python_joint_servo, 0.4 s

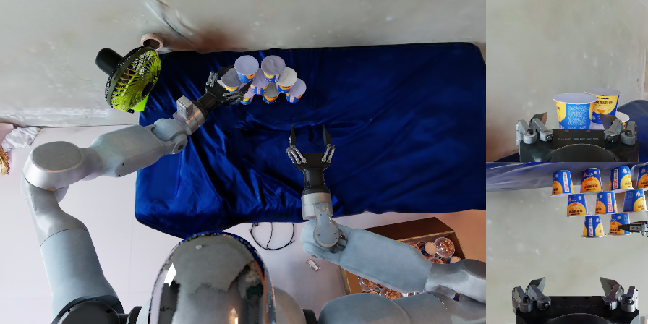R joints -27 27 -47 121 -139 -27 -59, 525 -204 205, 99 7 12, -8 99 7, 82. L joints 157 62 -90 -70 -93 -34 -2, 732 -25 155, 74 -67 -3, -67 -74 0, 81. Camera -3 -31 1159, 41 0 -91, 1 -100 0
right.servo_j([-0.475, 0.463, -0.816, 2.115, -2.427, -0.471, -1.034])
right.gripper.move(0.082)
left.servo_j([2.740, 1.079, -1.570, -1.227, -1.630, -0.596, -0.033])
left.gripper.move(0.081)

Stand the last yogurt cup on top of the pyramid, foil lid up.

right.servo_j([-0.539, 0.537, -0.741, 2.105, -2.324, -0.546, -0.930])
left.servo_j([2.677, 0.920, -1.522, -1.443, -1.565, -0.617, -0.091])
left.gripper.move(0.082)
